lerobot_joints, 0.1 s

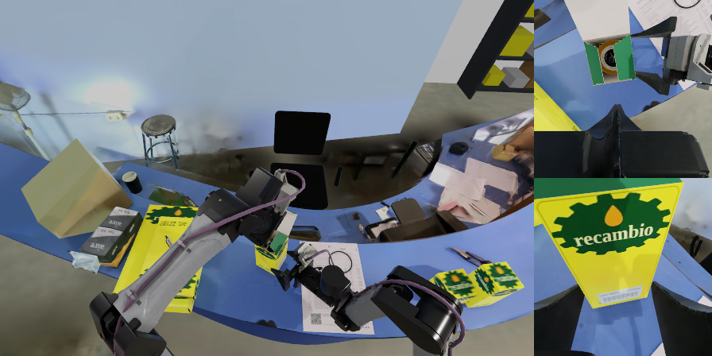R joints 46 113 34 74 -4 0, 316 32 64, 65 76 -11, 76 -65 0, 74. L joints -37 94 103 -67 1 -1, 294 83 252, 42 -33 -84, -60 -80 1, 0. Camera -63 73 885, 66 2 -75, 4 -100 1
{"right_j1.pos": 46.1, "right_j2.pos": 113.2, "right_j3.pos": 33.5, "right_j4.pos": 73.8, "right_j5.pos": -3.5, "right_j6.pos": -0.4, "right_grip.pos": 85, "left_j1.pos": -37.4, "left_j2.pos": 93.9, "left_j3.pos": 103.4, "left_j4.pos": -66.8, "left_j5.pos": 0.6, "left_j6.pos": -0.8, "left_grip.pos": 0}

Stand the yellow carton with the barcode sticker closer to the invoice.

{"right_j1.pos": 46.0, "right_j2.pos": 112.8, "right_j3.pos": 32.1, "right_j4.pos": 75.4, "right_j5.pos": -3.3, "right_j6.pos": -0.2, "right_grip.pos": 40, "left_j1.pos": -38.8, "left_j2.pos": 95.5, "left_j3.pos": 104.9, "left_j4.pos": -65.0, "left_j5.pos": 0.5, "left_j6.pos": -0.1, "left_grip.pos": 0}
